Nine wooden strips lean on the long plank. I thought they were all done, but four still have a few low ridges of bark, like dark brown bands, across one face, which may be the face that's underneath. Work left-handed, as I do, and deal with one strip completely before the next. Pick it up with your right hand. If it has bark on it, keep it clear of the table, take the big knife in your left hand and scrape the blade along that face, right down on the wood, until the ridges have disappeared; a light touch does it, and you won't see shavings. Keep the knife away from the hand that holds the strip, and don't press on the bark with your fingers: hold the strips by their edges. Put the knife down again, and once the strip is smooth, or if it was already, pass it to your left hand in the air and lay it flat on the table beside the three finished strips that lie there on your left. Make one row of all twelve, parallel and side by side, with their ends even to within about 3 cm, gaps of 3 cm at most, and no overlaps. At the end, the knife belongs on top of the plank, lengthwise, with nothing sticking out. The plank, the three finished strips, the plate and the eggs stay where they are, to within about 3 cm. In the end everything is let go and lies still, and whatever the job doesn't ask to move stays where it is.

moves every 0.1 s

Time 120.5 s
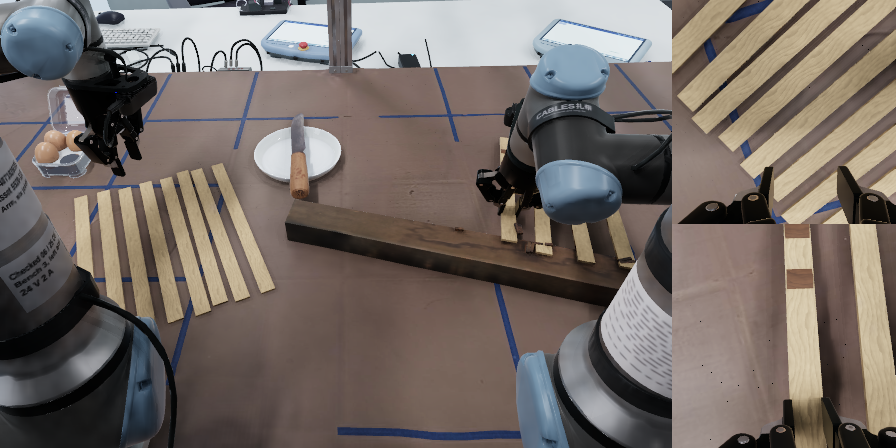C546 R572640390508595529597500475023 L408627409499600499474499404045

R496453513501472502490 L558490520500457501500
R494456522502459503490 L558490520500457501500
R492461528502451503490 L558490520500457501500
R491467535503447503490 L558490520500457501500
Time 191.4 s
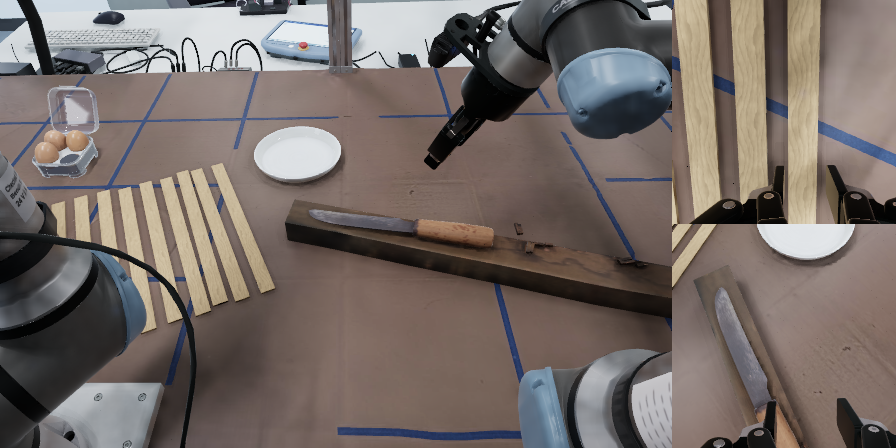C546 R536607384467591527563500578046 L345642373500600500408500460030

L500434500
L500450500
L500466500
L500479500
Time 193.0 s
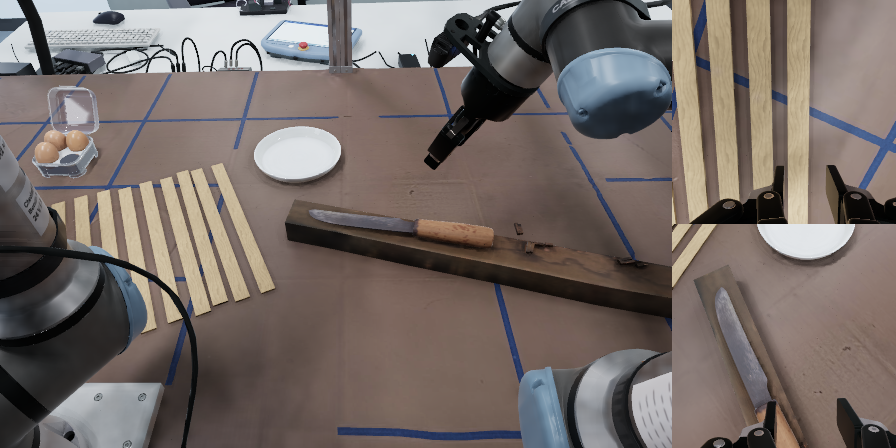C546 R536607384467591527562500578046 L344627373500600500408500461030

hold
hold
hold
hold
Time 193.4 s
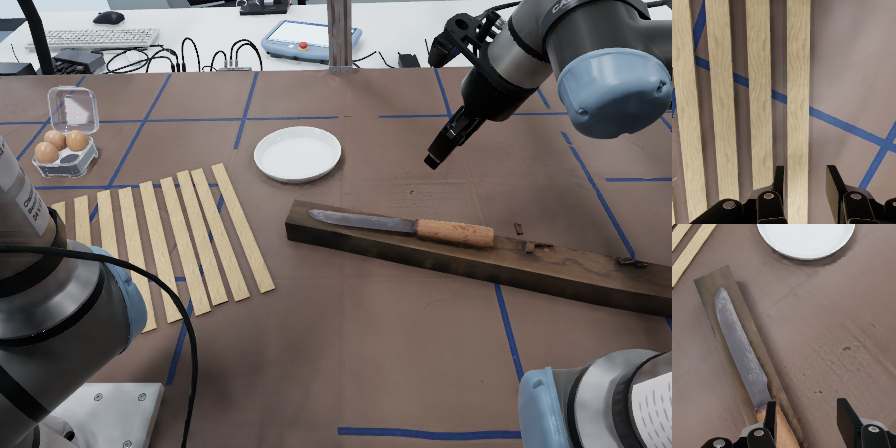C546 R536607384467591527562500578046 L344627373500600500408500461030

hold
hold
hold
hold
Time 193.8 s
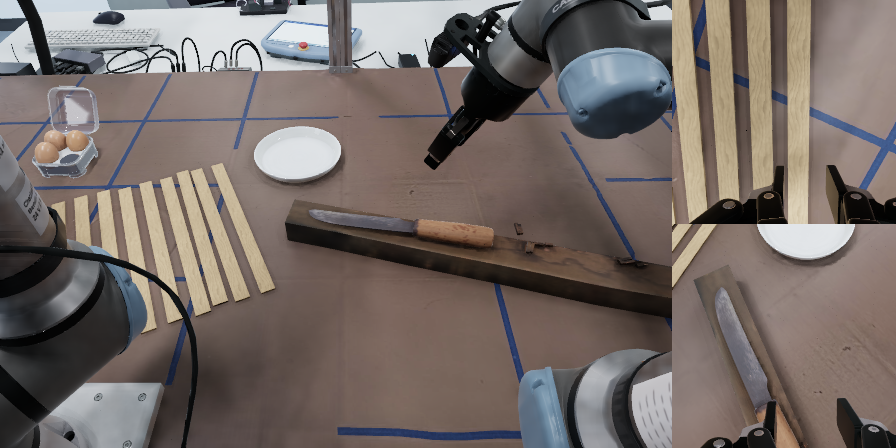C546 R536607384467591527562500578046 L344627373500600500408500461030

done
